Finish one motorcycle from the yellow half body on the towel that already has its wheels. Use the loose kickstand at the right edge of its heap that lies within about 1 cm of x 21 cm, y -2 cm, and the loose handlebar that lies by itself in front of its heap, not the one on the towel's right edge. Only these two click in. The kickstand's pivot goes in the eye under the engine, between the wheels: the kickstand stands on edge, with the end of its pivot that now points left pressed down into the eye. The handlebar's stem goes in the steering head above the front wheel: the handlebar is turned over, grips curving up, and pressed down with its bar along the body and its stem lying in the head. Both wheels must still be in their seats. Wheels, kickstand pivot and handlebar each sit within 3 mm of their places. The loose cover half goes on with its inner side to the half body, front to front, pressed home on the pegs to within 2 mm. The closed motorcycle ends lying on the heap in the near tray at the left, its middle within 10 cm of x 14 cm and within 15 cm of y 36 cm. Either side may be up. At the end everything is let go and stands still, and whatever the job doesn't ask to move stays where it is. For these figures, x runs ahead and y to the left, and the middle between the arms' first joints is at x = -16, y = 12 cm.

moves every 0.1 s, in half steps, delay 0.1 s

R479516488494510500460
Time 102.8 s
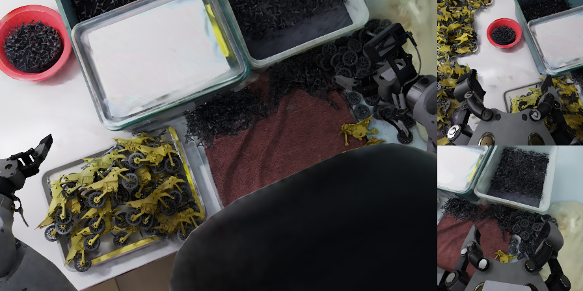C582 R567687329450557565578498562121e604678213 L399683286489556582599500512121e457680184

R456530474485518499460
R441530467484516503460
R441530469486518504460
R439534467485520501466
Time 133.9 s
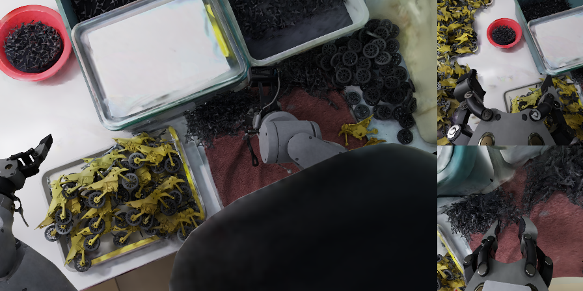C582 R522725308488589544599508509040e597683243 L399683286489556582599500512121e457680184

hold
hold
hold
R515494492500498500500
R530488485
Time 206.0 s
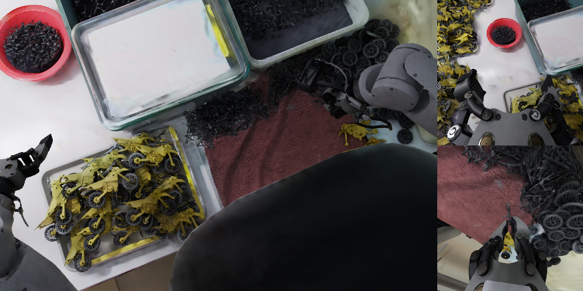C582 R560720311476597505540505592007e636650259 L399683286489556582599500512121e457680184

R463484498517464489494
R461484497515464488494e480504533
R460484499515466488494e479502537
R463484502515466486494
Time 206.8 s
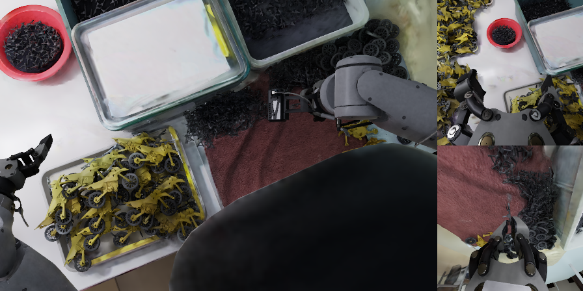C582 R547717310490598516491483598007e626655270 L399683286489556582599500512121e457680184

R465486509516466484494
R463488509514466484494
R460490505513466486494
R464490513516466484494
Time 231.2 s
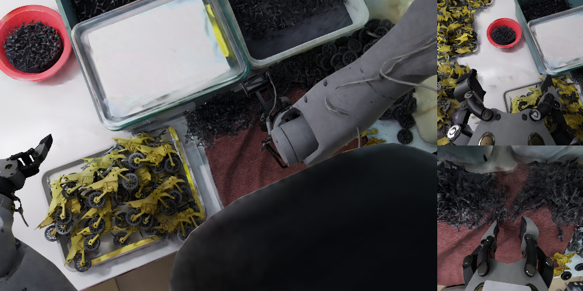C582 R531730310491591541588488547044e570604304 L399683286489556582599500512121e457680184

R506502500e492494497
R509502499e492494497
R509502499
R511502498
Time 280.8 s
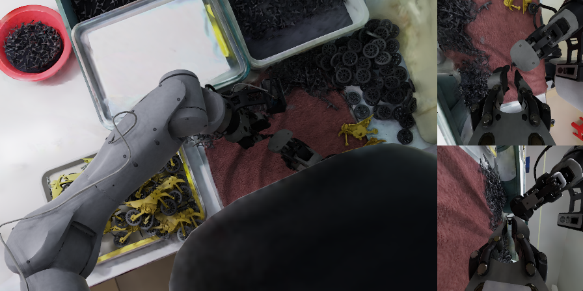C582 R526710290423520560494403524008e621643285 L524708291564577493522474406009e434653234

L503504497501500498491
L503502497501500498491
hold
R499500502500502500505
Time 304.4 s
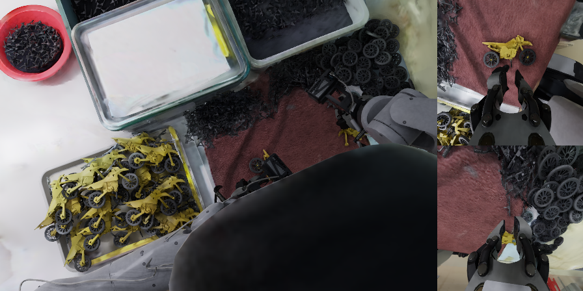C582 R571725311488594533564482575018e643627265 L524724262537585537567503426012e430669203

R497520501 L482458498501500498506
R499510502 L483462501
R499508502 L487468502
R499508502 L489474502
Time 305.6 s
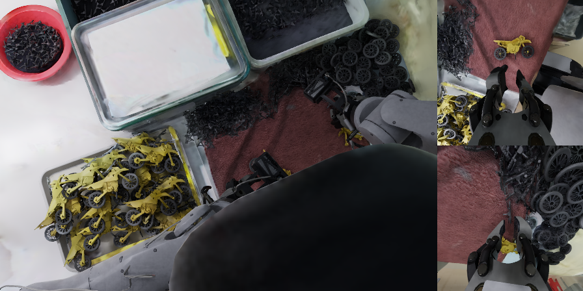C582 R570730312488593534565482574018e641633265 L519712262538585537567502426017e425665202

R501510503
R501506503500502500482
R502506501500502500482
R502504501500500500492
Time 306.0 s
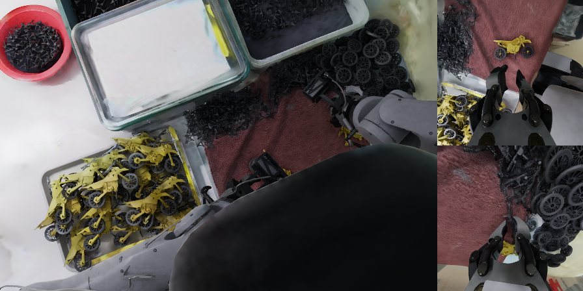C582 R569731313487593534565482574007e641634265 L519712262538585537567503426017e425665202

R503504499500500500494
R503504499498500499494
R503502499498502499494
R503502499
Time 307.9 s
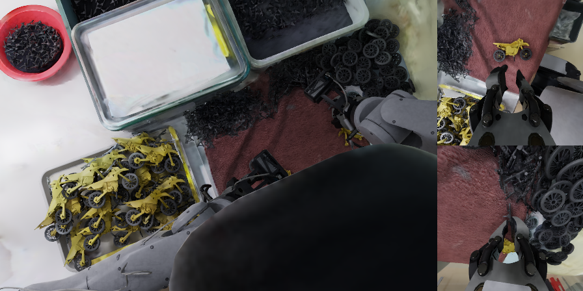C582 R571728311488594532566483573006e642630264 L521710264546581535568493427017e424665201

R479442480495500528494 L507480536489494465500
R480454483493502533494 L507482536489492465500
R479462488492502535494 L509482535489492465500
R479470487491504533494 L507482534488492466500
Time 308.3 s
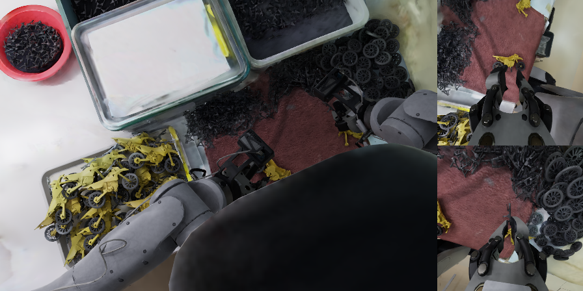C582 R565720307469591528569502572006e644617264 L523706270563571531566472430017e423665199

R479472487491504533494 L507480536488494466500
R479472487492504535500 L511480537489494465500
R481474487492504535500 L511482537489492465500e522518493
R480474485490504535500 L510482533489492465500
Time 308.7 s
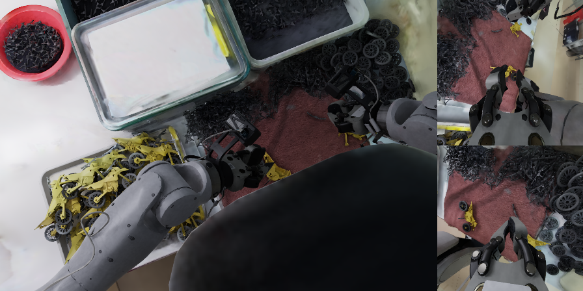C582 R559714303444580522567528569000e644608264 L525700277580553529557449436017e425666198

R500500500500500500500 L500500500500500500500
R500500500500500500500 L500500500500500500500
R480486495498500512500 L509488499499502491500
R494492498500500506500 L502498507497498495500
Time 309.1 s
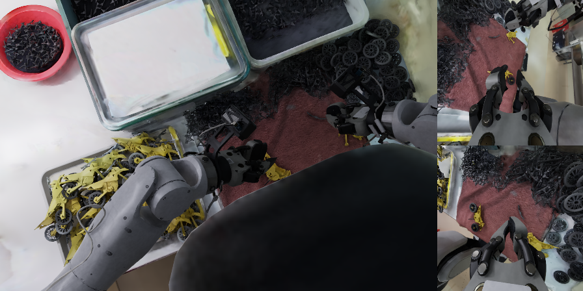C582 R558713302439577520566534567000e644607263 L526699279583549529555444438017e426668197

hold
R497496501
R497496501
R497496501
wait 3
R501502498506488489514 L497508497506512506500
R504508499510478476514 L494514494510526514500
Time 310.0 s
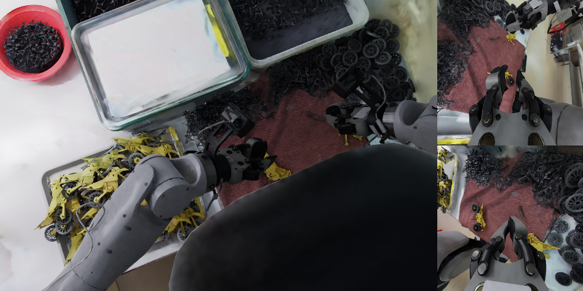C582 R559713302441578520564531570002e644607264 L526699278583549526553445435017e426667199

R501508503513476475511 L491514497513530519500
R497506501515476475500 L492510499514530520500
R498506499513474475500 L492512497514530520500
R496506499513474475500 L492512499513530519500
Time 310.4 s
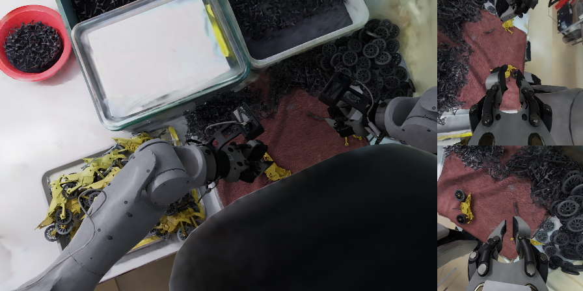C582 R560715302455587518554511583013e644611264 L525702276580559513544458420017e426665206

R497506503513476475500 L492512499513530519500
R496506499512474477500 L492512499514530520500
R496504501512474477500 L492512497513530519500
R496506499513474475500 L492512497513530519500
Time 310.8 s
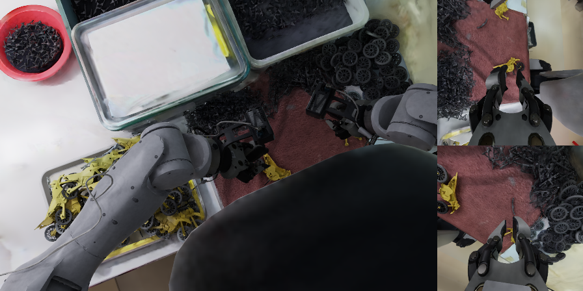C582 R562717302468593519540495592013e644617264 L523705275574567503532469410017e426662213

R494506500512476477500 L492512497513530517500e512492532
R492508497512476477500 L492512497513530517500e514492532
R494508498512474477500 L494510498513530519500
R494508494512474477500 L492510497514530520500
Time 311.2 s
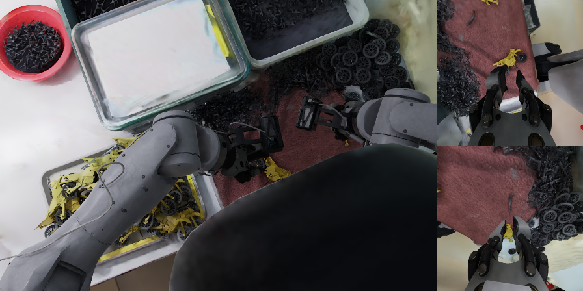C582 R563719303484596524517479596013e642629265 L522708274563577493512481402017e428660221

R494514498512476477500 L492512497514530520500
R494522498510476476500 L492514497513530519500
R493530502505486487500e481536513 L494510498511530517500
R492532504e487516513 L494508500510526514500e499462542
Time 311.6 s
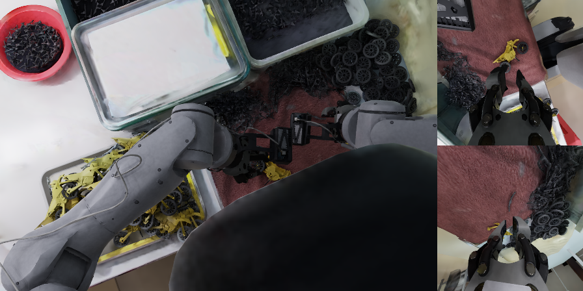C582 R563722303495595530499470595013e640637265 L521710273552585488495490401017e430657227

R498524512 L494508500509520511500e493460538
R498512506 L489510501511522517500
R497506501 L491512497513528519500
L497506497509518511500
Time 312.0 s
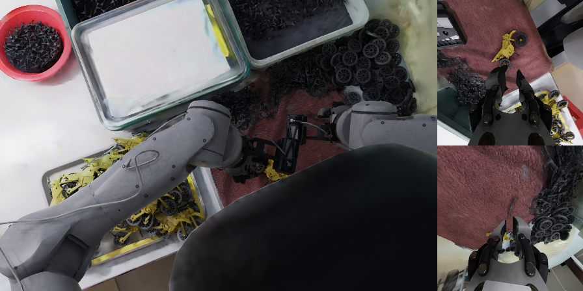C582 R563725304495595530498470595013e638640267 L519712272541590487479495402017e431651233

L496506499508516509500e500464530
L492508497509522511500e500454536
L489506501508520513500
L492508499508520513500
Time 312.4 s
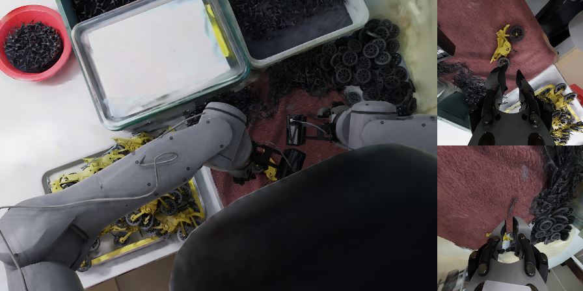C582 R562726304495595530498470595013e638640267 L518714271531594487465499407017e432645239

L492510499510522514500
L496508499508520513500e511462529
L498502499504510506500e504464525
L494500504
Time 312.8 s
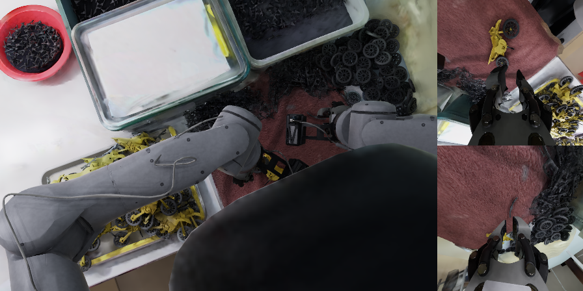C582 R562726304495595530498470595013e638640267 L518716271523597488454500411017e434642243

L495500503
hold
hold
R501508503
R501514504502498501500
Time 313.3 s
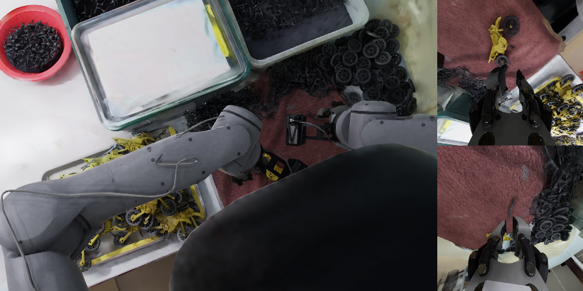C582 R563726304495595530498470595013e638640267 L517716271523597489454500411017e434640244

R501516504
R502514501
R499512502
R499512502
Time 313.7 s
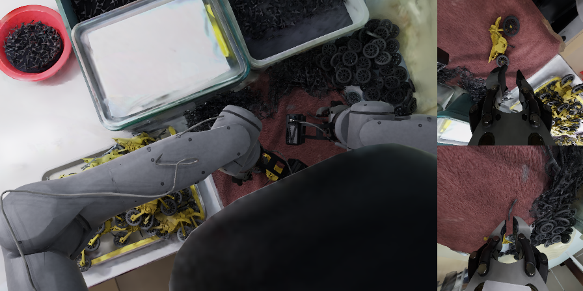C582 R563728305495595531498469595013e637641266 L517716271523597489454500411017e434640244

R500510500
R500510500
R500510500
R498506499500500500487
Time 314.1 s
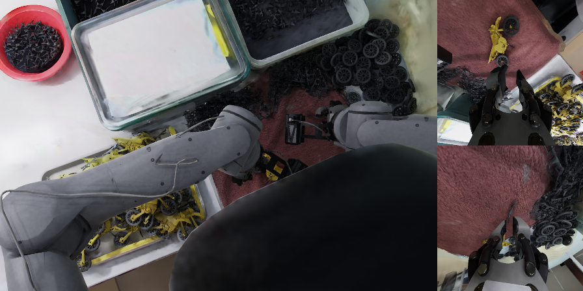C582 R563731306494595531498469595013e637642266 L517716271523597489454500411017e434640244

R501502498500500500487
R501502498500500500494
hold
hold
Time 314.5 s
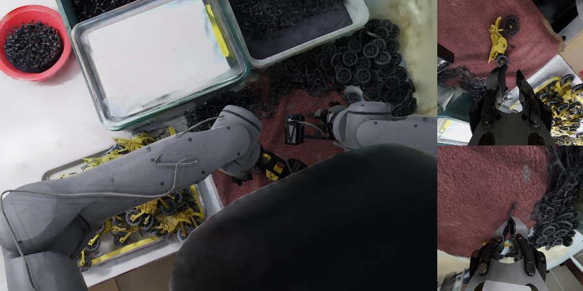C582 R562731306494595531498469595002e637642266 L517716271523597489454500411017e434640244

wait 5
R501498498
R499498497
R499496497
R499496497
R498496499
R497496501
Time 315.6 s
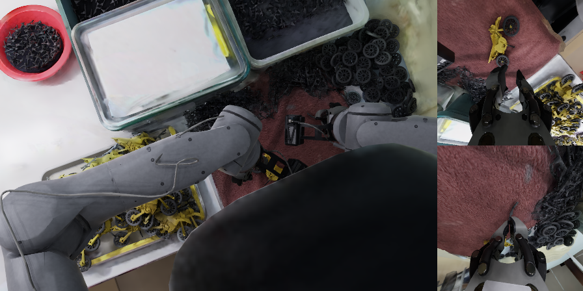C582 R563731305495595530498470595002e637642266 L517716271523597489454500411017e434640244

R497496501
R497496501
R497498503
R497498503
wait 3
R498496499
R497494497
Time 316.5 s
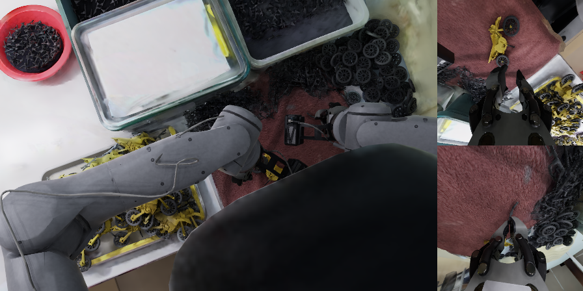C582 R562730305495595531498469595002e637642266 L517716271523597489454500411017e434640244

R496490494
R496486494
R496476494500496500498
R496468494499490502498
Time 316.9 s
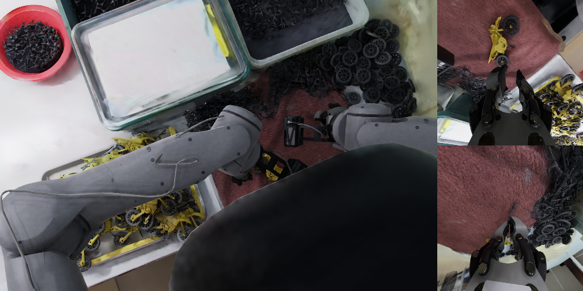C582 R561728304494595530497470595002e637641266 L517716271523597489454500411017e434640244

R493476496501476504498
R493488496502466507498
R496498492502464507498
R498502489501462504498
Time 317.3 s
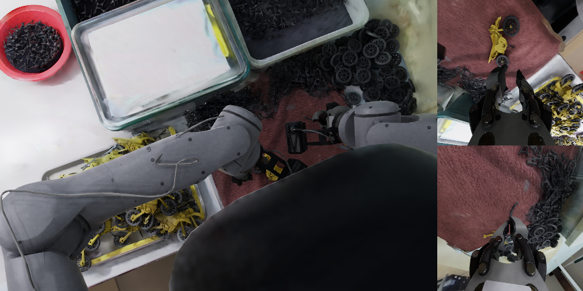C582 R558724303483594529478468592002e640635266 L517716271523597489454500411017e434640244

R496502488501462504498
R497502490500464506498
R499504491500464506498
R501504492501462504498
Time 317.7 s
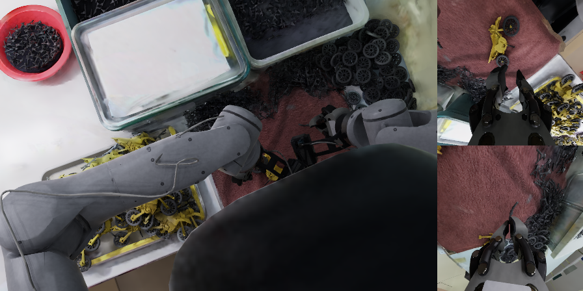C582 R556724300470593523455465582002e642630266 L517716271523597489454500411017e434640244

R499504491501462504498
R498504493500464506498
R498504493500464506498
R499502496500464506498
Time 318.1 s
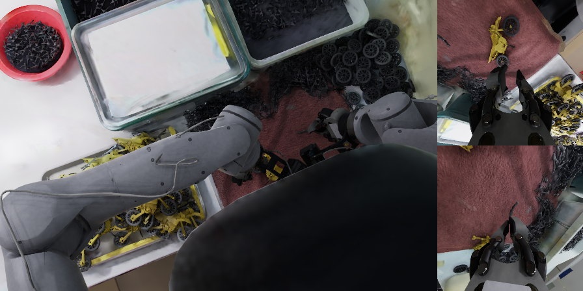C582 R554724298460591513436462567002e642627266 L517716271523597489454500411017e434640244

R497502495500464506498
R497502495501464504498
R494504494500462506498
R490502492499462508498
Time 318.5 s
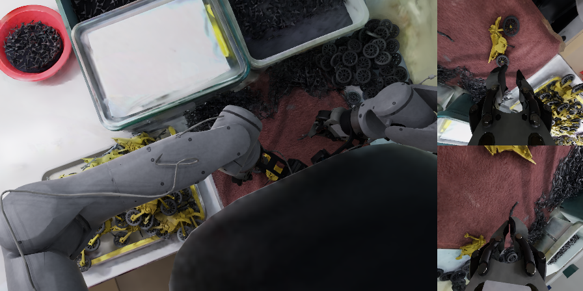C582 R552724296453588501422458546002e642627266 L517716271523597489454500411017e434640244

R492502493500464506498
R491502495502464507498
R489502494501464509498e488510517
R489502494499464508498e487510521
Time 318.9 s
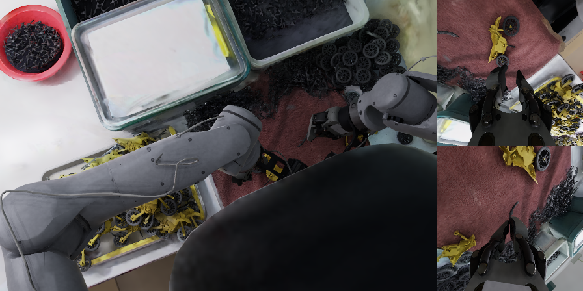C582 R550724294450586488415454524002e641630268 L517716271523597489454500411017e434640244

R490500499502462507498
R488500498501462509498
R487500494499462508498
R489502494501462509498
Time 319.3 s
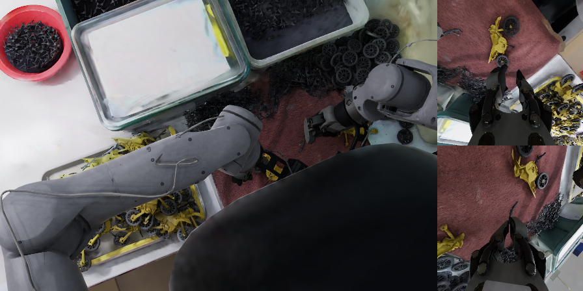C582 R549724292451583473414449499002e637633271 L517716271523597489454500411017e434640244

R487500495501464509498
R490502492500464506498
R487502494500462506499
R487502494501462509499
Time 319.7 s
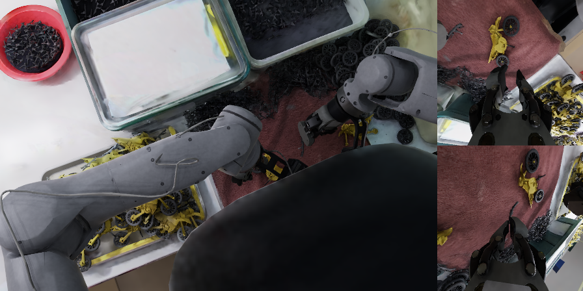C582 R547724291456581461421444476002e633638275 L517716271523597489454500411017e434640244

R487500494501462509499
R490502492499462508499e468506533
R487502494499462508499e464502538
R489500496502462507499
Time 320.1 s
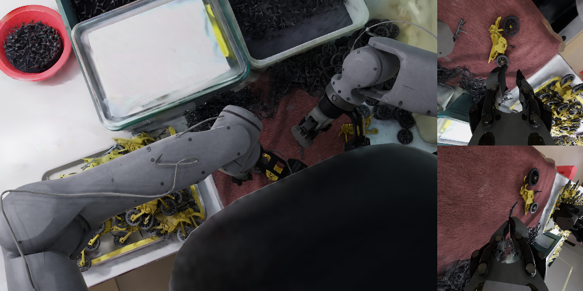C582 R545725289463578449434439456002e627641280 L517716271523597489454500411017e434640244

R487500495502462507499
R488500492500462506499
R488502492500462506499e457492538
R488502492501462509499e456484542
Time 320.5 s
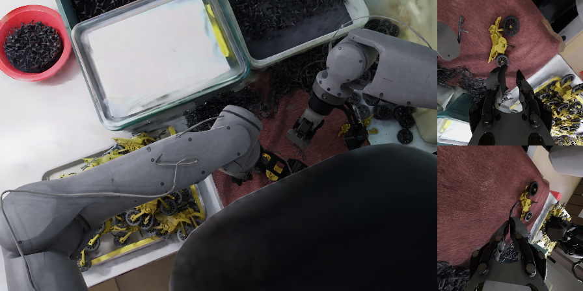C582 R542724287473576441452436440002e619642286 L517716271523597489453500411017e434640244

R492500497502460507499
R491500497502460507499
R487502494502462507499
R489502490500462506499e450480536
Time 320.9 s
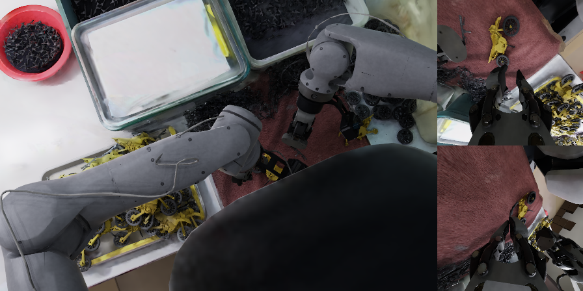C582 R541724286487576436475435428002e611640293 L517716271523597489453500411017e434640244

R490506492500462506499e445472536
R496510501503466505499
R496508501501480503499
R499510497500492500499
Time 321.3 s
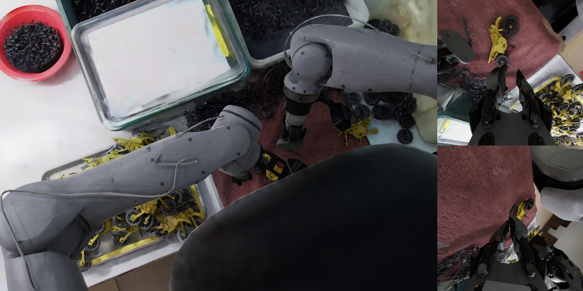C582 R539726284497575434494434425002e603638297 L517716271523597489453500411017e434640244

R500512500e480476514
R503514499e479470518
R507514504
R503508503
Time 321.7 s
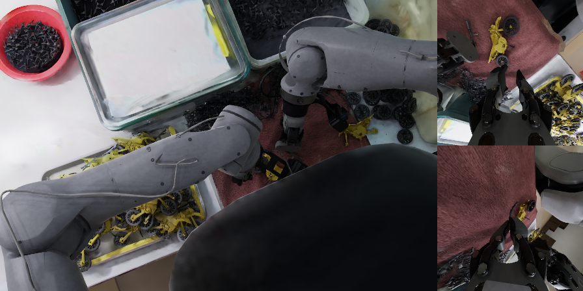C582 R539728284498575434494434425002e600635299 L517716271523597489453500411017e434640244

R502504501
Re492488506
Re492488506
R503502503
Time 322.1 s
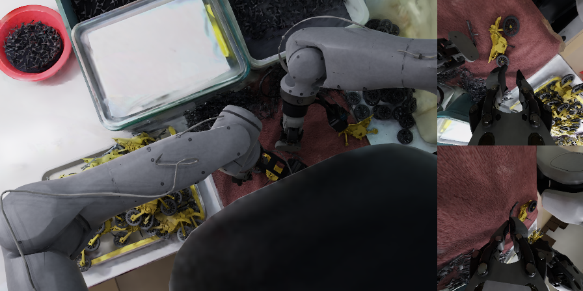C582 R539728284498575434494434425002e599635300 L517716271523597489453500411017e434640244

hold
hold
hold
hold
